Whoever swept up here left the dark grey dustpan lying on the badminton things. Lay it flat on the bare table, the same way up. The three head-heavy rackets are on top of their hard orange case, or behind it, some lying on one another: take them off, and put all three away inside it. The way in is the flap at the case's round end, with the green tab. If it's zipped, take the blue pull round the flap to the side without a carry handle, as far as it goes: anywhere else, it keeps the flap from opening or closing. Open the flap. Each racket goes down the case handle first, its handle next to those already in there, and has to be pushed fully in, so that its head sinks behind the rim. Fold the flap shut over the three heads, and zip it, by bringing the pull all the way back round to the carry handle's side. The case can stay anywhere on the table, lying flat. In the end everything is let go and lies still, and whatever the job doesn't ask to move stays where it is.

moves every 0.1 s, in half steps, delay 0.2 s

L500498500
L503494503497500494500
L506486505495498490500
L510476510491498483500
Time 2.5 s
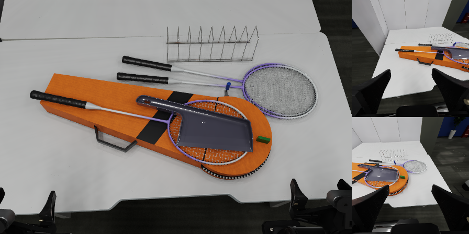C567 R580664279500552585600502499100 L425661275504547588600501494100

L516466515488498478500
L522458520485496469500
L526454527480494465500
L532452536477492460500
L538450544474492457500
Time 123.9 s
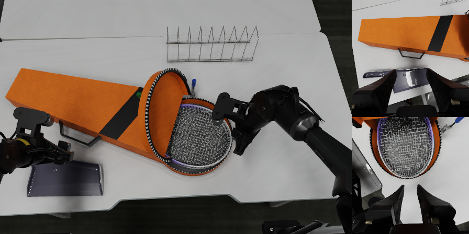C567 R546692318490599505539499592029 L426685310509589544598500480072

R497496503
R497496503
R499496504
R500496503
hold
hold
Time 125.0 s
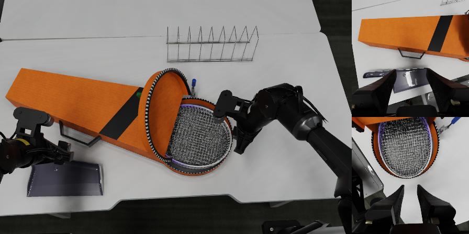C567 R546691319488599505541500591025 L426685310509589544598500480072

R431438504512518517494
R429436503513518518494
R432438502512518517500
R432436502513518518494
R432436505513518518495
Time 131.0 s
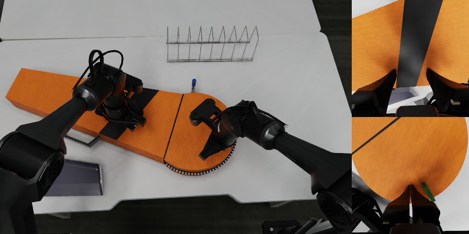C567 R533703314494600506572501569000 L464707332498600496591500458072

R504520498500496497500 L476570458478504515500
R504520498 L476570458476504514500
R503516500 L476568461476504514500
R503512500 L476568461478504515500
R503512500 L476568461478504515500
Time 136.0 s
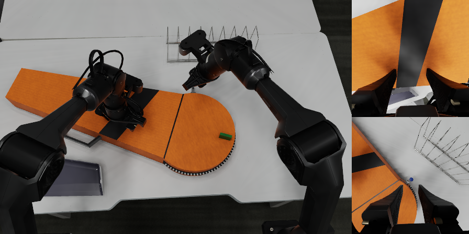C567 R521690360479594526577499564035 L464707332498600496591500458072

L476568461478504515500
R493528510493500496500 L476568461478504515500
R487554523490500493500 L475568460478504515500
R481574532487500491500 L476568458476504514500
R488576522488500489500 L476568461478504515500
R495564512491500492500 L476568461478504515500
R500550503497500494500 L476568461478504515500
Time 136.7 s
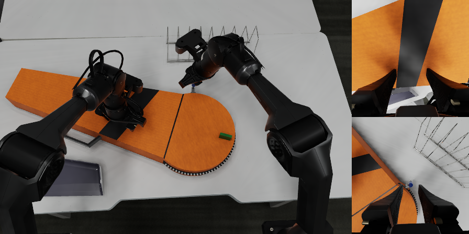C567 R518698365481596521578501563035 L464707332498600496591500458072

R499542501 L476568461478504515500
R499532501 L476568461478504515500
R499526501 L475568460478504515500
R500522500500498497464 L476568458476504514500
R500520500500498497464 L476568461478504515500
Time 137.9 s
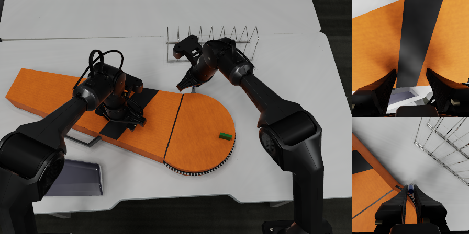C567 R518703365482596520578501563013 L464707333498600496591500458072

R586562454478502491490 L476568461478504515500
R597568443474502490490 L476568461478504515500
R605564431474502490490 L475568460478504515500
R605560420476502491490 L476568461478504515500
R602558411476500491490 L476568461478504515500
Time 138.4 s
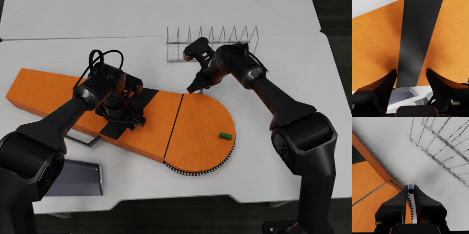C567 R528703363481595524577499563013 L464707333498600496591500458072

R593556400476498491490 L476568461478504515500
R584554392474496492490 L476568461478504515500
R577552388476494494490 L477568460478504515500
R568550380476494494490 L476568458478504515500
R559546375476494494490 L475568460478504515500
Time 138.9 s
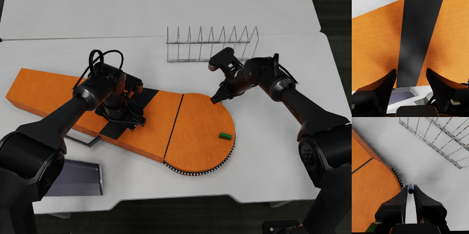C567 R544703354482595525579499561013 L464707333498600496591500458072

R549544368476494494490 L476568461478506515500
R539544364476492494490 L476568461478504515500
R530542362476492494490 L476568461478504515500
R520540361476492494490 L476568461478504515500
R509538358476492494490 L476568461478504515500
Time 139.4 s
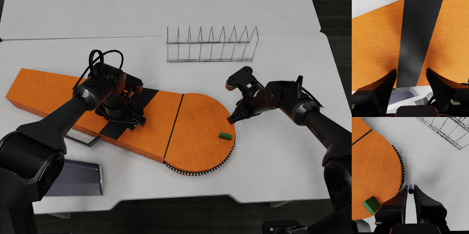C567 R553703338482595526580498560013 L464707333498600496591500458072

R502538357476490494490 L476568461478504515500
R491536357476490494490 L476568458478504515500
R482536358476490494490 L476568458478504515500
R472534359477490492490 L476568461478504515500
R465534361477490492490 L476568461478504515500
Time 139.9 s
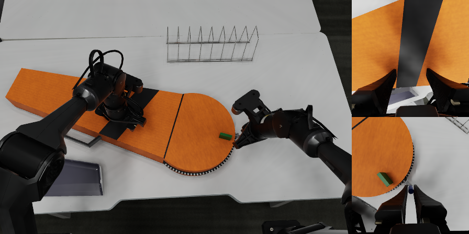C567 R554703321483595526580498559013 L464707333498600496591500458072

R454534367479492494490 L476568461478504515500
R449532376480494492490 L476568461478504515500
R442530389483496492490 L476568461478504515500
R441530402486500492490 L476568458478504515500
R438530417488502492490 L476568458476504514500
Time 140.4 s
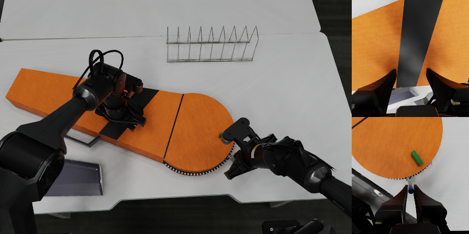C567 R545703301484596523578498563013 L464707333498600496591500458072

R437530430490504490490 L476568461478504515500
R434530444491506489490 L476568461478504515500
R435530456491506489490 L476568461478504515500
R437530468492506488490 L476568461478504515500
R438530475492506488490 L476568461478504515500
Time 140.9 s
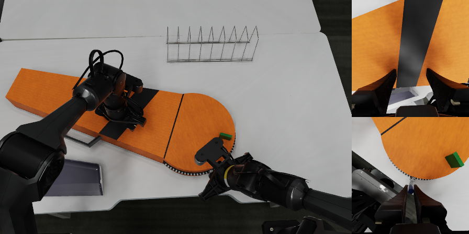C567 R527703290483596522577499564013 L464707333498600496591500458072

R439530487491506486490 L475568460478504515500
R440532494492506485490 L476568458478504515500
R445532501492506485490 L476568461478504515500
R458534504492508485490 L476568461478504515500
R472534504492506485490 L476568461478504515500
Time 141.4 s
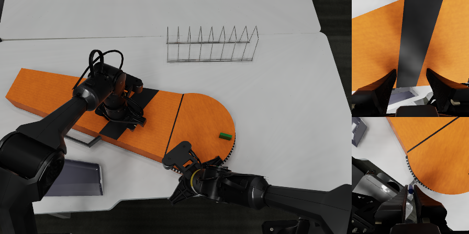C567 R508703290482596522577499564013 L464707333498600496591500458072

R486536503491506483490 L476568461478504515500
R496540502491504483490 L476568461478504515500
R501542499489504482490 L476568458478504515500
R514542494489504482490 L475568460478504515500
R515542492489502482490 L476568461478504515500
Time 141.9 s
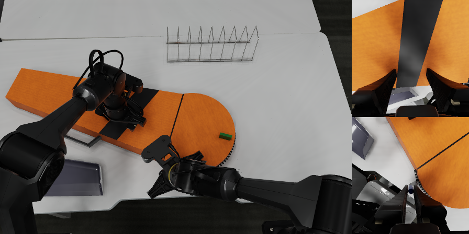C567 R499703293483596523578499563013 L464707333498600496591500458072

R518542492489502482490 L476568461478504515500
R513542495491502483490 L476568461478504515500
R507542498492500485490 L476568461478504515500
R503540500494500486490 L476568461478504515500
R500538500494500489490 L477568460478506515500
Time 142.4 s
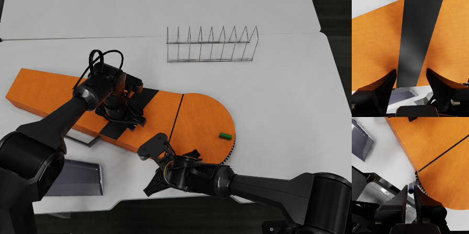C567 R498703294485597521579499562013 L464707333498600496591500458072

R500536500494498489490 L476568458478504515500
R500536500495498490490 L475568460478504515500
R500536500496498493490 L476568461478504515500
R500536500496496493490 L476568461478504515500
R500536500496496493490 L476568461478504515500
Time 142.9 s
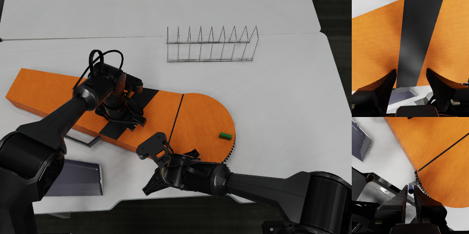C567 R498703294488597520579497561013 L464707332498600496591500458072

R500536500497496494490 L476568461478504515500
R500536500497498494490 L476568461478504515500
R500536500496498493490 L476568461478504515500
R500516500498500496490 L476568461478504515500
R500498500500500500490 L477568460478504515500
R500504500499500499519 L483542474486504509500
R500510500500500497519 L491516486494502503500
R500510500500500497515 L497494497504500498500
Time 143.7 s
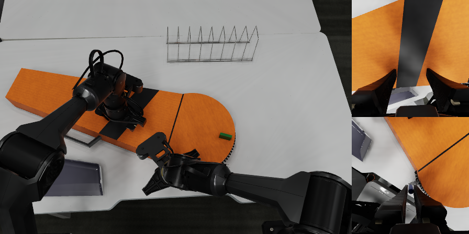C567 R498703294488597520579497561016 L464707332498600496591500458072

R503452497500500500505 L493468490517500494500
R506400497 L489438482528500488500
R510378493504498504535 L481408482540500483514
R514380485506498508533 L475392485547500478514
R518394478507496510540 L471404487542500482514
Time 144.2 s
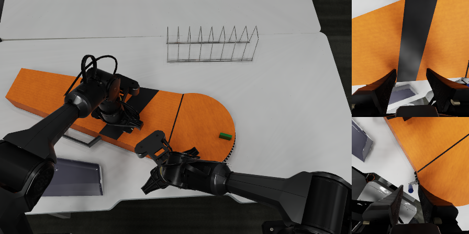C567 R498695294488597521579497561047 L463699329503600507591500458078

R519400477509496511535 L473420488536502485508
R516428482507496507522 L481444491525502488511
R511456491503498503507 L488462495517502491508
R507476496 L493474496511500494500
R506482497 L494480497510500495500
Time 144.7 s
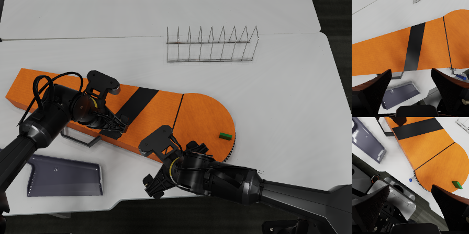C567 R500681291481595525577499563098 L458684327513595530591500458099

R506484497 L494480497510500495500
R504484498 L493480499510500495500
R503486497 L494480497510500495500
R501490499 L497486500506500497500
R501496499 L499492501
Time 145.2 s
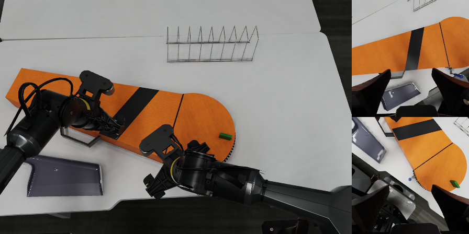C567 R501679291482595525577498563099 L457680326516592535591500458099

L499496501
L499496501
L501496501
L501496501
L501496501
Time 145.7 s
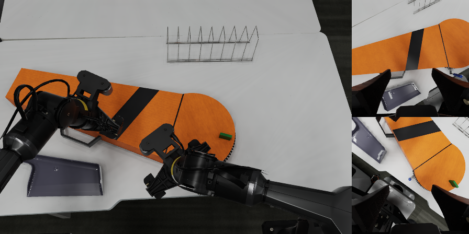C567 R501678291481595525577498563099 L456679326516592536591500458099

hold
hold
hold
hold
hold
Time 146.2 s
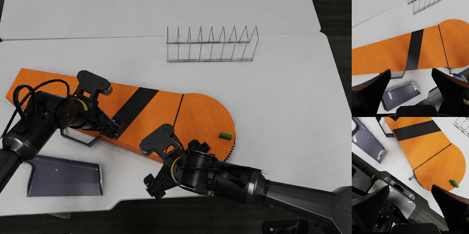C567 R501678291481595525577498563099 L456679326517592536591500458099

hold
hold
hold
hold
hold
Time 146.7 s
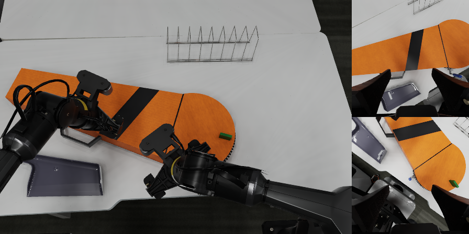C567 R501678291481595525577498563099 L457679326517592536591500458099

done
